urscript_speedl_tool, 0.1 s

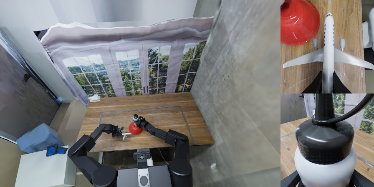R -77 1051 600, -73 20 66, 67 -1 74, 53. L -229 1106 465, 54 84 4, 8 0 -100, 15. Camera 1227, -2 74 68, 100 3 0

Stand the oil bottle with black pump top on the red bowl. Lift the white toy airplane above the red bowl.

speedl(in_tool([0.001, 0.008, 0.002, 0.00, 0.00, 0.00]), a=5) # right
rq_move(158) # right
speedl(in_tool([-0.002, 0.001, -0.002, 0.00, 0.00, 0.00]), a=5) # left
rq_move(255) # left
